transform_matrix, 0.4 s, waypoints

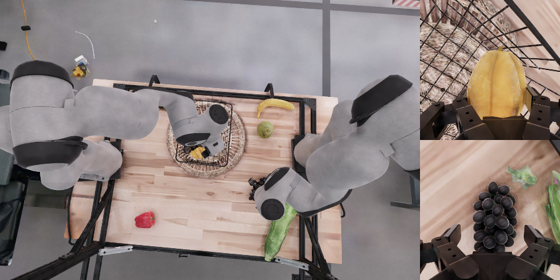R -152 -226 56, 18 -13 -98, -70 -71 -4, 85. L 36 59 106, -14 29 -95, -51 79 32, 62. Camera -143 2 1130, 20 -1 -98, -4 -100 0
right matrix: 0.690 -0.701 0.180 -0.152 -0.690 -0.712 -0.127 -0.226 0.217 -0.037 -0.975 0.056; gripper: 0.085
left matrix: -0.845 -0.514 -0.143 0.036 -0.533 0.794 0.292 0.059 -0.036 0.323 -0.946 0.106; gripper: 0.062

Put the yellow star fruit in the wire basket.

right matrix: 0.685 -0.714 0.146 -0.153 -0.697 -0.701 -0.151 -0.231 0.210 0.001 -0.978 0.026
left matrix: -0.846 -0.509 -0.158 0.031 -0.533 0.803 0.266 0.060 -0.008 0.309 -0.951 0.065; gripper: 0.023
